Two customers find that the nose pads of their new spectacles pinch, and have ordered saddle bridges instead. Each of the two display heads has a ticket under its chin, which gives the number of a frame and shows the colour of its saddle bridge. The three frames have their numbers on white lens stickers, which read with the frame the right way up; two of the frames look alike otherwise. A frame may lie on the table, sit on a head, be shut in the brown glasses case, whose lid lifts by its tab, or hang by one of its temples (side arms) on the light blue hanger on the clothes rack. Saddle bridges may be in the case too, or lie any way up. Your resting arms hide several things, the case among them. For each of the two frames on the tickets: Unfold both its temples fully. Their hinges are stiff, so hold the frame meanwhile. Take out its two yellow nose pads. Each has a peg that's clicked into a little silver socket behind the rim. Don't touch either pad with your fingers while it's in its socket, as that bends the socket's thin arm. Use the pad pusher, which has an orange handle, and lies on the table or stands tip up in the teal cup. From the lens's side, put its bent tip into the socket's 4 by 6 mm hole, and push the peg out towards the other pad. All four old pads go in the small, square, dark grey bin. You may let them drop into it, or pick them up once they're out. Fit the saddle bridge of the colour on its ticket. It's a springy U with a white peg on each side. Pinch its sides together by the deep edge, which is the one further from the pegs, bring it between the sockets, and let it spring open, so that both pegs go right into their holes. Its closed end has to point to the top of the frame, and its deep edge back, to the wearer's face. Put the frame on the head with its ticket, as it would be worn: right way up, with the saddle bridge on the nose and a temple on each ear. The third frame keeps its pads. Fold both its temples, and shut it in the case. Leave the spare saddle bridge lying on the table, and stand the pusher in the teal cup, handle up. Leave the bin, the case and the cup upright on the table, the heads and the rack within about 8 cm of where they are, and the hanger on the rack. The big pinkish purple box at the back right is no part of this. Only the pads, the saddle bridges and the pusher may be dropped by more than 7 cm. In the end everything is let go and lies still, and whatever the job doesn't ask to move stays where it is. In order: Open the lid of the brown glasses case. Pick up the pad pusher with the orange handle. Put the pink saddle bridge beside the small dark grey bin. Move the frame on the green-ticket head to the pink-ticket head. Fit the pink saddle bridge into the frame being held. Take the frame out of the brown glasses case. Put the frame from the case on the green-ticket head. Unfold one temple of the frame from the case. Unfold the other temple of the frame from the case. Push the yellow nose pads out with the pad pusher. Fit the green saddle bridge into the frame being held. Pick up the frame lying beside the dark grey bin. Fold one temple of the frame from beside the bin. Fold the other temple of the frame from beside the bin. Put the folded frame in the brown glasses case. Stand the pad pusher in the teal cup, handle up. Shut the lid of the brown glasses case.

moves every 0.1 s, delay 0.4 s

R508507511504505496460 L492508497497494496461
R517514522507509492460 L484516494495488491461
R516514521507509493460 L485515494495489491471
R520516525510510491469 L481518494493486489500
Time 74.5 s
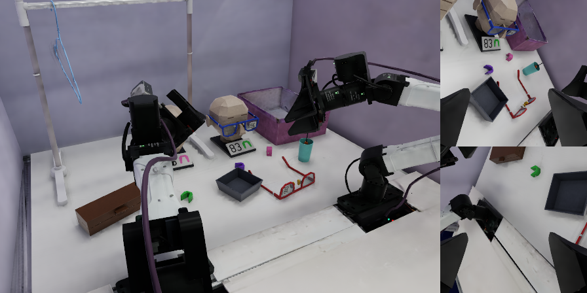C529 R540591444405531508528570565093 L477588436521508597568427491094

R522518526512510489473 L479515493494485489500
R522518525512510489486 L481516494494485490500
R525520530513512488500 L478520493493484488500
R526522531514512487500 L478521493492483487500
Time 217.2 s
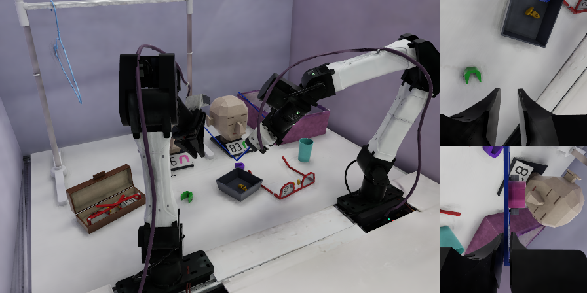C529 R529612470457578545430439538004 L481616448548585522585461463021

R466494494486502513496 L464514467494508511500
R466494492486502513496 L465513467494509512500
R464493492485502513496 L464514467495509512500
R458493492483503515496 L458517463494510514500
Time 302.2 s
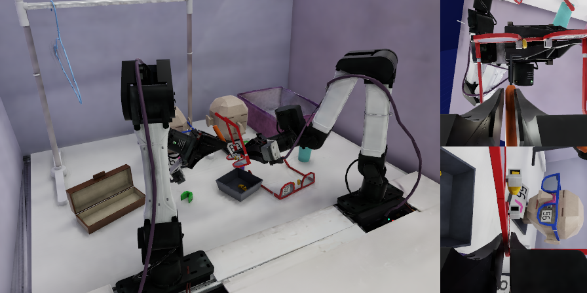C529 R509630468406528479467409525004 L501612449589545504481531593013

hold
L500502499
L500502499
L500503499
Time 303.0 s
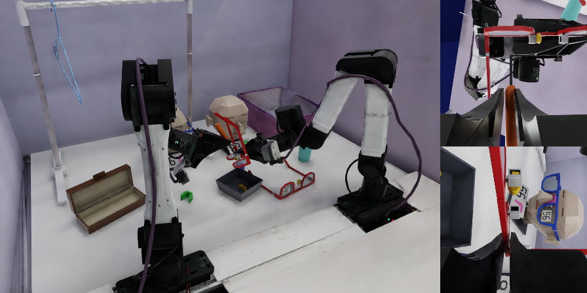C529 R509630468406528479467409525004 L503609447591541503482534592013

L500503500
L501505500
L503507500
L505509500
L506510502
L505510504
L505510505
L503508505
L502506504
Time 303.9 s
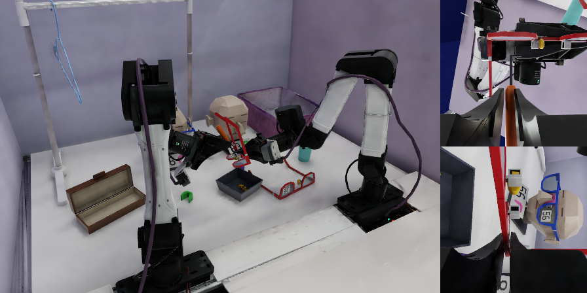C529 R509630468406528479467409525004 L505611446591541501483535592013

L500504506
L499503507
L499503507
L499503508
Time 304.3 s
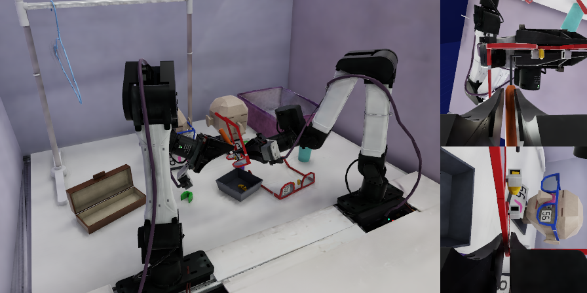C529 R509630468406528479467409525004 L506613446591542501483535592013

L499501509
L499500510
L499499510
L499498510
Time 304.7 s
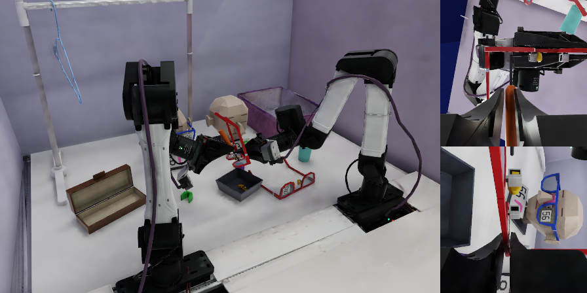C529 R509630468406528479467409525004 L506614446591542501483536592013

L499497510503499501490
L499497510503499501490
L499498509
L499499506
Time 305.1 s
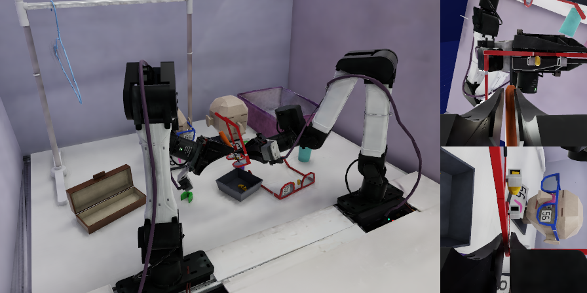C529 R509630468406528479467409525004 L506615446591541501483537591013

L499500502
hold
hold
L499501502
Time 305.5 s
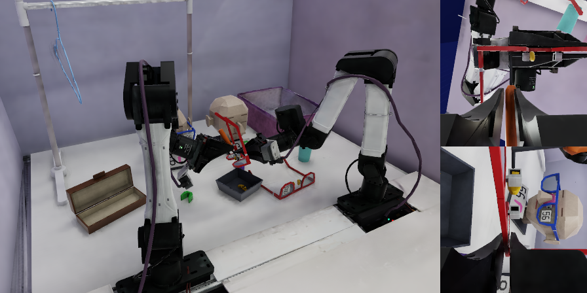C529 R509630469406528479467409525004 L506614449591542502482535592013

L499501503
L499501505
L498502506
R499500497 L498502507
R499500496 L498503507
R499500495 L498503507
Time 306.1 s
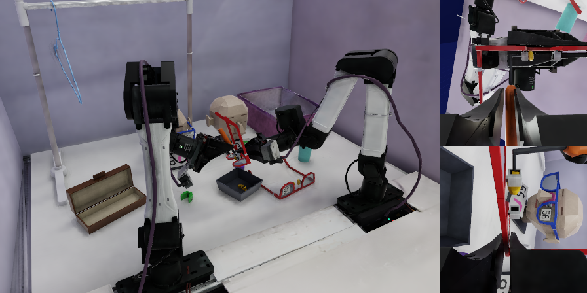C529 R509630469406528480467409525004 L506614449591542502482534592013

R499500494 L497503508
R500500495 L497502506
R500501498 L498502502
R500501498 L498502501
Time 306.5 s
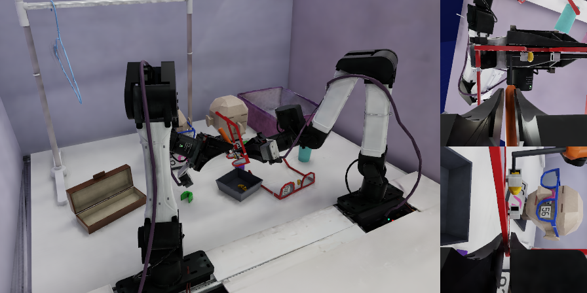C529 R509630470406528481468409525004 L506615451591541502482536592013

R500501498 L498502501
R500501498 L498501498
R500501498 L499500495
R500501498 L499499492
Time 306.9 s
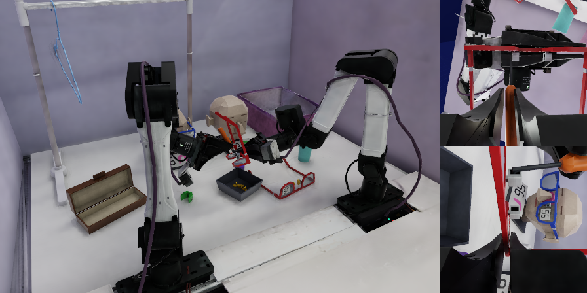C529 R509630469406528480468409525004 L505615452591541502482536592013

R500501498 L500498489
R500501498 L500497486
L500495485
L500495487
R501501503 L501495486
R502502504 L501495485
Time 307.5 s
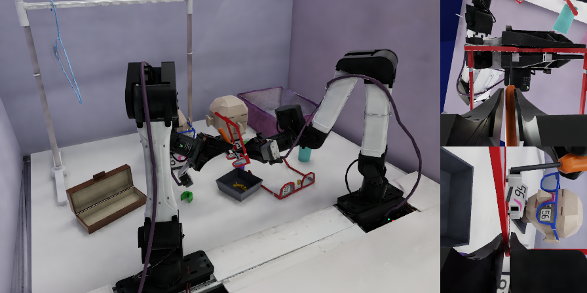C529 R508630468406528479467409525004 L506615451591541502482536592013

R502502505 L501495485
R502502505 L501496487
R502503505 L501497489
R502503505 L500498490
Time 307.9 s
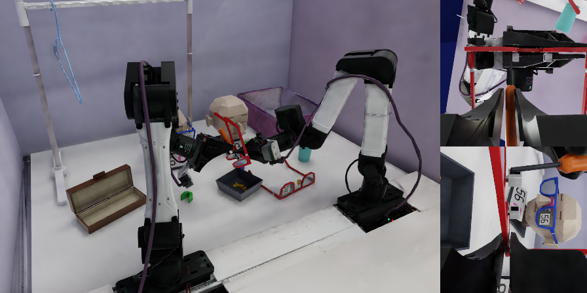C529 R508630467407527477467409524004 L506614450591541502482534592013

R502503504 L500497491
R502503503 L500497491
R502502503 L500498492
R501502501 L500499494
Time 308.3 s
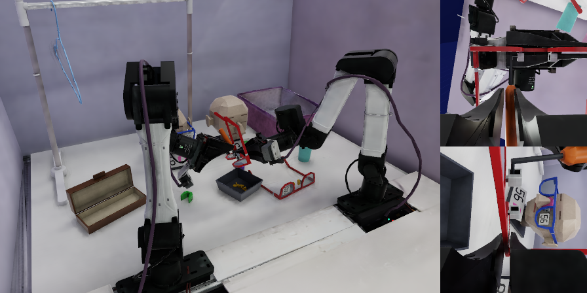C529 R508629468406527477468409524004 L506614449591541503482534592013

R501502500 L500500496
R501502499 L500501498
R501502500 L500501499
R501502499
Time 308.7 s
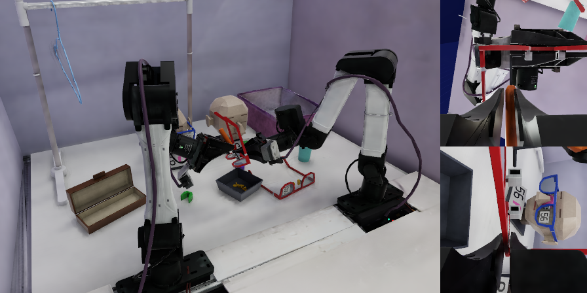C529 R508630468406527479468409524004 L506613447591542503482533593013

hold
hold
hold
L492489503
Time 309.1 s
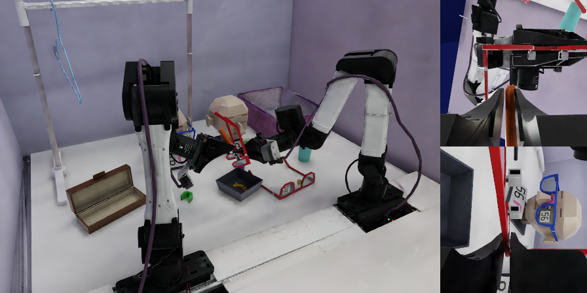C529 R508630468406528479468409524004 L506613447591542502482534592013

L484477505
R506492493501499498496 L477477509502503508490
R511483486502498497496 L472482512503504515490
R517471479504497496496 L475499508502506520490
R519463476506496496497 L480514504499507522490
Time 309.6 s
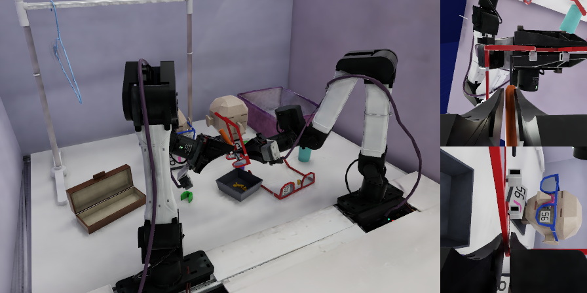C529 R508630468406528479468409524004 L506612446591542501482536592013

R517473476505496494496 L485521501497506519490
R520484474504496490496 L485523503497506520490
R521489474504496488496 L485522505499506521490
R519486476504496489496 L485520508500506520490
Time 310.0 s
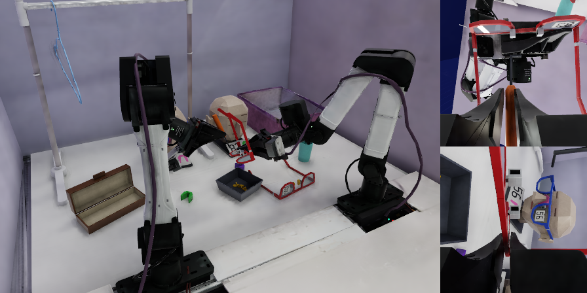C529 R512620465406528479468408521004 L499605450583555501481527594013

R518475476505496491496 L485520508501506520490
R518472476506496491496 L486522508500506521490
R518476477505496491496 L488521507500506520490
R520475476506496491496 L487520508500506521490
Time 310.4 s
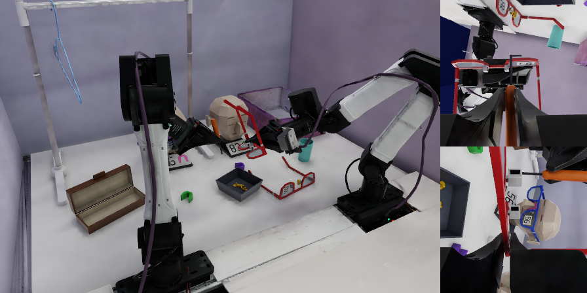C529 R518614457409534477462409516004 L495609450572570498480524595013

R522476477506497490496 L485520509500506522490
R520477478506497491496 L486520509500505520490
R515484485504498493496 L484522510500505523490
R510494494503499495496 L482523511500506526490
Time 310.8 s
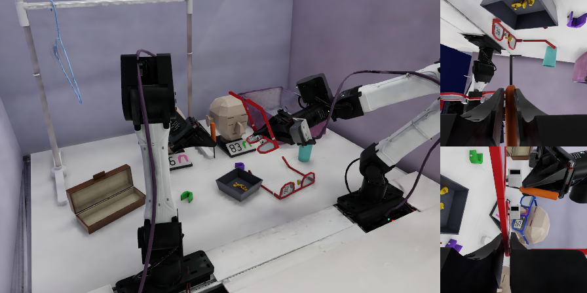C529 R523604451411539475458410510004 L492613451558581495481519596013

R505500499502500496496 L479524513501506529490
R502499499502499497496 L478524514502507531490
R500495499 L476525514502506531490
R499493499 L475525516502506532490
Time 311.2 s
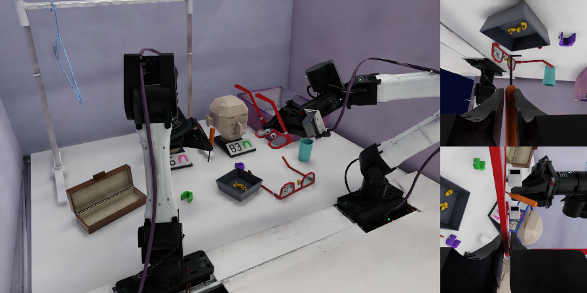C529 R528598446414544474453412506004 L488616452541591493484514598013

R498491499 L474525519503506532490
R498493499 L473524520504506533490
R499496499 L473523521505506533490
L473521522506506533490
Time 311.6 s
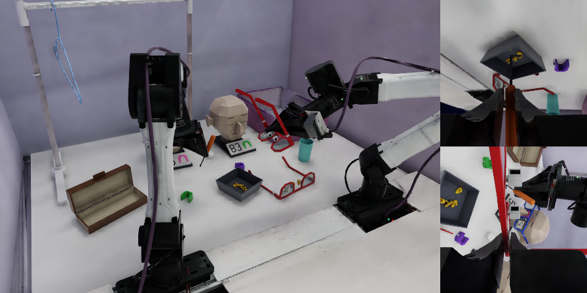C529 R529599446416547474450414506004 L485621452515598491489511599013

L472521523507507534490
L472521522506507534490
L471522521506507534490
L471524518505506535490
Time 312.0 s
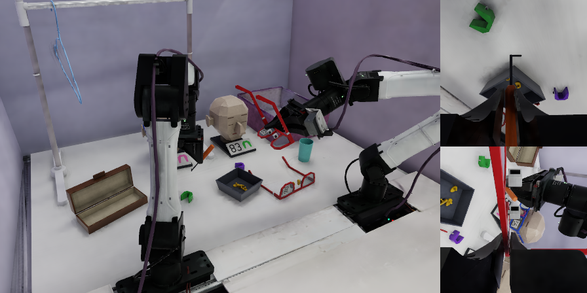C529 R528597446415547475451413504004 L480626454488599492495507600013

L470525517505506535490
L471523518505506536490
L471521519506507536490
L471519519506507536490
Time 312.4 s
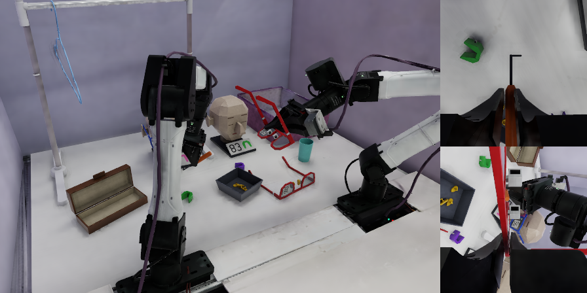C529 R529597446415547474451413504004 L475631457462592498502503600013

L471518518506507536490
L473517519507507535490
L478512517506506528490
L483511514506504521490
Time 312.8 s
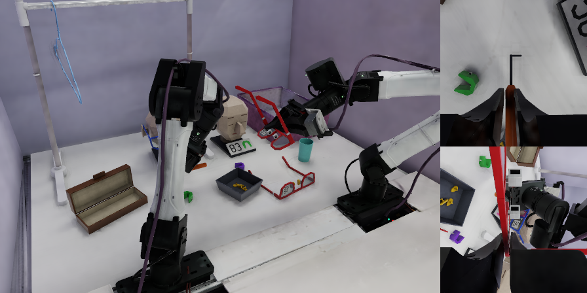C529 R529597446415547474451413504004 L470637459438578503509503600013

L487509513506503515490
L489510511505502512490
L491513509503502511490
L493512508503502510490
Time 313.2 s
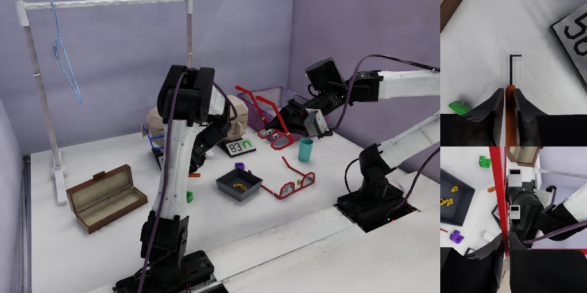C529 R529597446415547474451413504004 L466642461422563508514504599013

L493512506502502509490
L494512506502502508490
L495512506502502507490
L495511506502501507490
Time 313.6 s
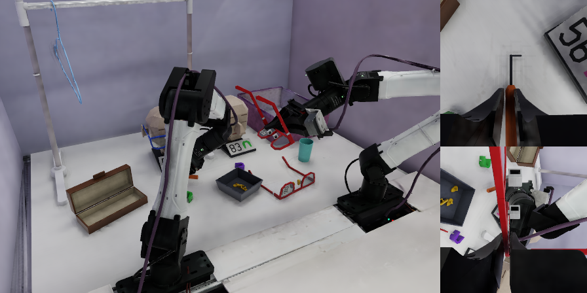C529 R529597446415547474451413504004 L464644463420559510514502599013

L495509505502501507490
L494506505502501507490
L495505505502502507490
L495505505501502507490
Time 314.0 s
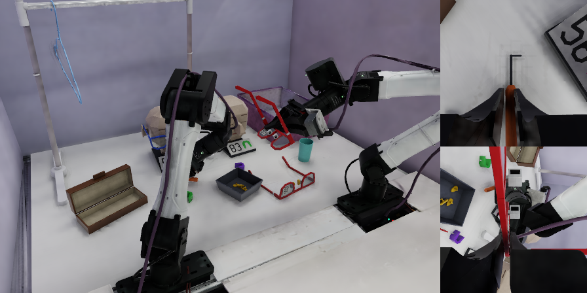C529 R529597446415547474451413504004 L464646463420559511514502599013

L494504505501502507490
L495503505501502507520
L496501504501501505520
L497500502501501504519
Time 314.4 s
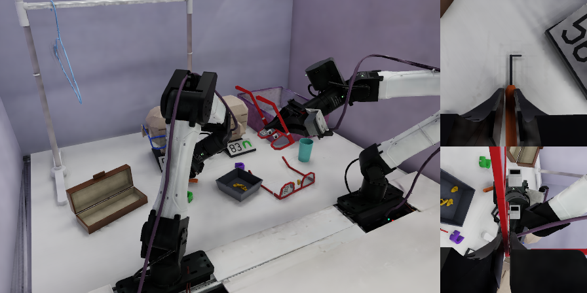C529 R529597445415547474451413504004 L464647463419558511514501599013

hold
hold
hold
hold
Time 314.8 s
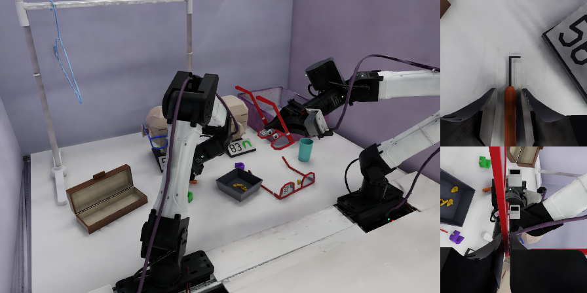C529 R529597445415547474451413504004 L463648464416553513516501599031

hold
hold
hold
hold
